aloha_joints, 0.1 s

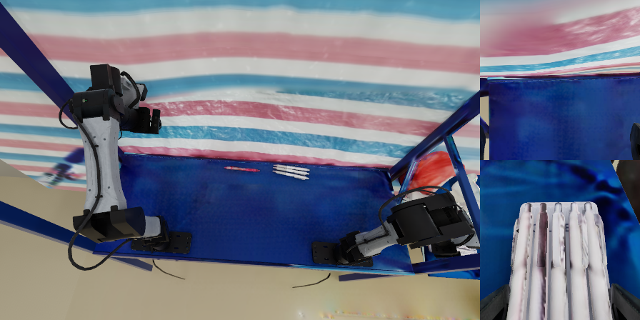R joints -74 91 27 23 19 14, 51 -675 33, -11 -78 -61, -99 12 2, 69. L joints 13 78 99 -84 7 12, 277 352 303, 47 -2 -88, -1 -100 1, 98. Camera -161 44 924, 48 2 -88, 7 -100 2
[0.231, 1.354, 1.728, -1.468, 0.125, 0.206, 1.00, -1.285, 1.592, 0.479, 0.406, 0.329, 0.245, 0.70]

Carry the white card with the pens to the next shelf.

[0.231, 1.354, 1.728, -1.468, 0.125, 0.206, 1.00, -1.285, 1.613, 0.492, 0.410, 0.280, 0.232, 0.59]
